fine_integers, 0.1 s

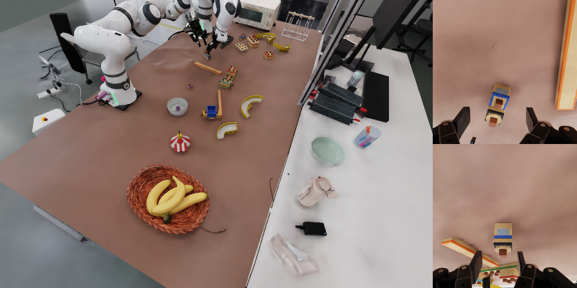R 160 176 79, 63 -33 -70, 46 89 -1, 50. L 259 130 84, -38 16 -91, -20 -98 -9, 75. Camera 851 -1151 851, -20 55 -81, 90 43 7
16013,17607,7860,5545,22975,-2456,5013,25869,13025,8421,-29394,2687,6103,7548

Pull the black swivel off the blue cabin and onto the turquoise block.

16026,17610,7840,5554,22974,-2477,4971,25767,13134,8179,-29100,3945,6476,7514
